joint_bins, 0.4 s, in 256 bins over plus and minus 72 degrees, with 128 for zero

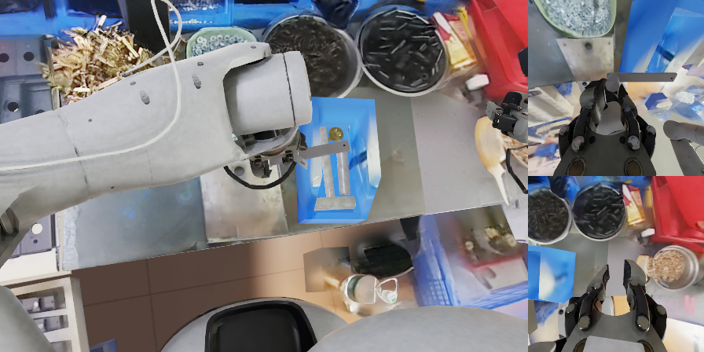R joints -90 -70 109 -128 -64 0 83, 402 -364 200, 65 -1 -76, -2 -100 0, 25. L joints -3 -60 9 -101 -49 57 -36, 361 24 182, -3 -24 -97, 1 -97 24, 18. Camera 177 187 877, 22 -19 -96, -16 -97 16

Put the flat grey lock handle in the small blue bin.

128 128 128 128 128 128 128 54 121 103 132 137 36 117 192 0
